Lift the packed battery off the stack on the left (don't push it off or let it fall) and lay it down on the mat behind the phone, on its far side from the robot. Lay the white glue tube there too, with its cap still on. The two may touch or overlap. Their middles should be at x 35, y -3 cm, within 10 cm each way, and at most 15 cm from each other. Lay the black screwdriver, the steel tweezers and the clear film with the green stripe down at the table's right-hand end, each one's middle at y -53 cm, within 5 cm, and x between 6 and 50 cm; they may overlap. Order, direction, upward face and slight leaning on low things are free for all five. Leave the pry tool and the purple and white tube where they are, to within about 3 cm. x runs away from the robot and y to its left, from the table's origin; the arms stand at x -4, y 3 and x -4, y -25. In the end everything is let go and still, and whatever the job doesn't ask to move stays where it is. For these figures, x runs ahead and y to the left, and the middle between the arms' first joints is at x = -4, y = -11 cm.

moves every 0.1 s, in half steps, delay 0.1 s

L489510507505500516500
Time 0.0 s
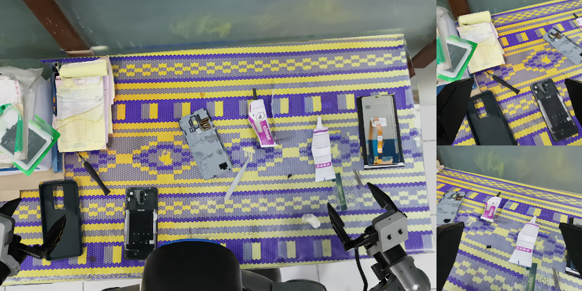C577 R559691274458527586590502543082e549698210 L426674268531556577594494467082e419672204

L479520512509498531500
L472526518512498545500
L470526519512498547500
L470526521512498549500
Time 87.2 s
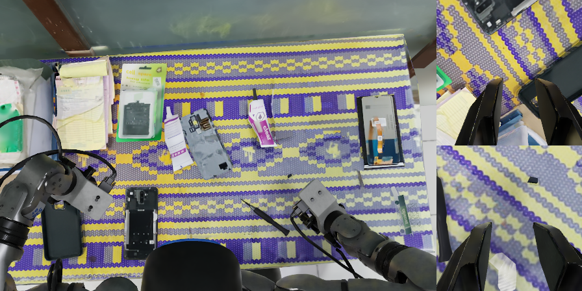C577 R543725273461581543575500567035e573648237 L434707276512599492445499416029e416654237

R451494490503486506500
R453496490503486506500
R460494494503490506500
R464492495503490506500
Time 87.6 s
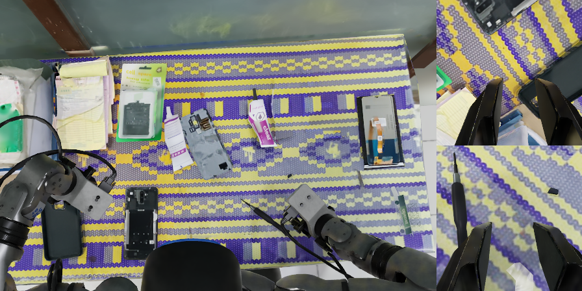C577 R538726271458580542571500571035e573649237 L434707276512599492445499416029e416654237

R464492493503490506500
R461492490505490507500
R461494490503490506500
R465494489503490506500
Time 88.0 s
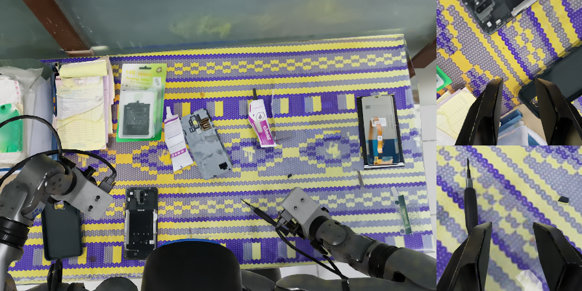C577 R534725270455579542568500574035e574650237 L434707276512599492445499416029e416654237

R467494489501492506500
R469494489501492506500
R469494489501492506500
R471494489501494506500
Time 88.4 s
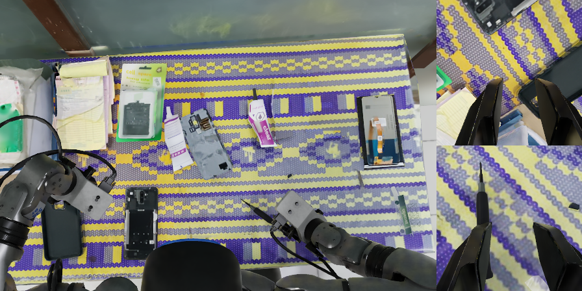C577 R532725269454579541565499576035e574651237 L434707276512599492445499416029e416654237

R471494489501494506500
R473494490501494506500
R473494490501494506500
R473494490499494508500
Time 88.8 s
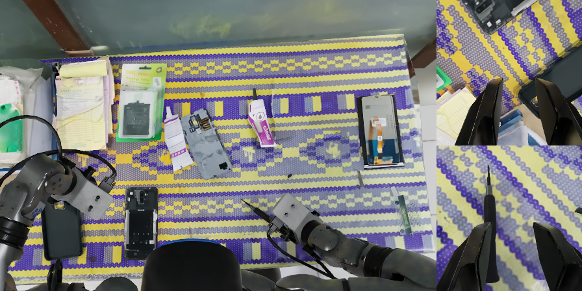C577 R530725268453578541564499577035e574652237 L434707276512599492445499416029e416654237

R473494490499494508500
R473494490501492506500
R473494490501492506500
R473494490501494506500
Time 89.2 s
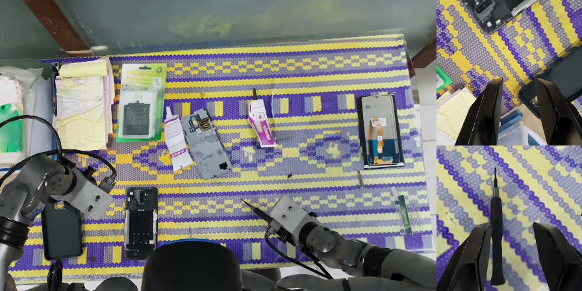C577 R528725267451578540563499578035e574652237 L434707276512599492445499416029e416654237

R473494490499494506500
R473494490499494506500
R477494492501494506500e503512492
R478492496501496506500e503510492
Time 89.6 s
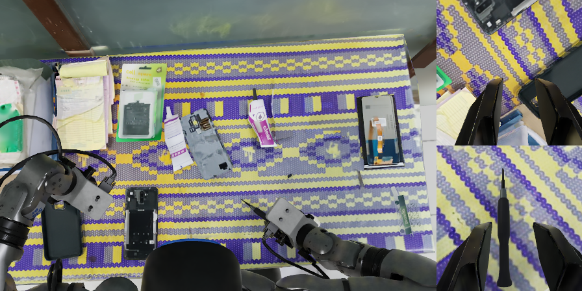C577 R527726265450578538561500579035e574653237 L434707276512599492445499416029e416654237

R477486506505496507500
R477484512507494507500
R480488502503496508500
R482492498501496506500
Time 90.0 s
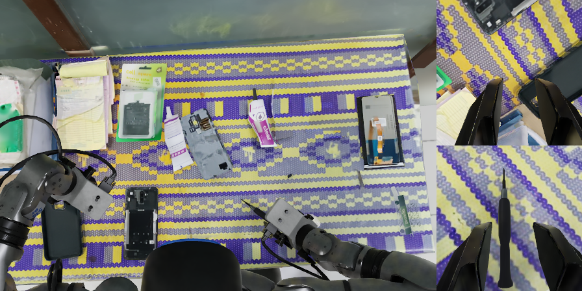C577 R526725265450577539561499579035e575654236 L434707276512599492445499416029e416654237

R484492499501498506500
R490496499
R496498500
hold
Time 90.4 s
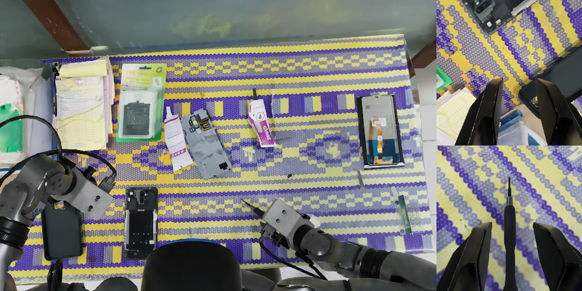C577 R524724265448576539560500580035e575655236 L434707276512599492445499416029e416654237

hold
R496510502
R494522503
R497528506
R506528505
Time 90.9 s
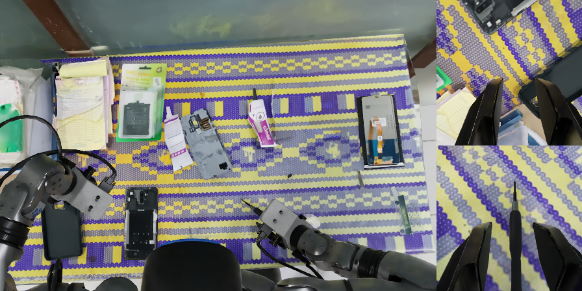C577 R522726265446575539560502580035e575658236 L434707276512599492445499416029e416654237

R508528501
R508528501
R508524499
R508520499
